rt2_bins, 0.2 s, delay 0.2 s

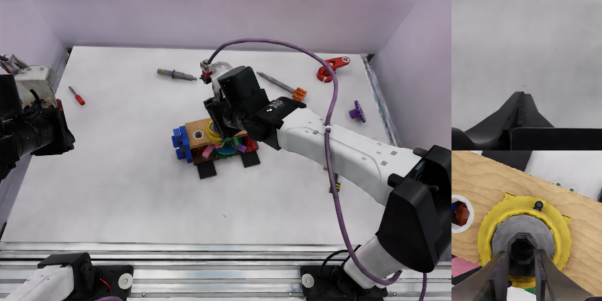R 365 1 138, 56 45 -70, 62 -79 -2, 17. L 278 325 216, 70 7 -71, 9 -100 0, 0. Camera -2 3 704, 46 -3 -89, 0 -100 3

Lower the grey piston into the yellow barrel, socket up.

0 128 128 128 128 128 127 159 128 128 128 128 128 128 255
